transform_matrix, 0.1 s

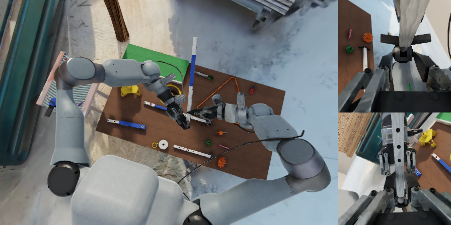R 395 -95 473, -15 92 -37, 65 -19 -73, 14. L 338 -92 422, -56 -76 -33, -67 18 72, 35. Camera 115 -83 1541, 23 7 -97, 30 -95 0
right matrix: 0.744 0.651 -0.153 0.395 0.355 -0.191 0.915 -0.095 0.566 -0.735 -0.373 0.473; gripper: 0.014
left matrix: 0.489 -0.668 -0.560 0.338 -0.627 0.177 -0.759 -0.092 0.606 0.723 -0.332 0.422; gripper: 0.035

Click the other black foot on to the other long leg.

right matrix: 0.743 0.652 -0.153 0.395 0.355 -0.190 0.915 -0.095 0.568 -0.734 -0.373 0.473; gripper: 0.000
left matrix: 0.489 -0.669 -0.559 0.340 -0.624 0.180 -0.760 -0.097 0.609 0.721 -0.330 0.425; gripper: 0.000
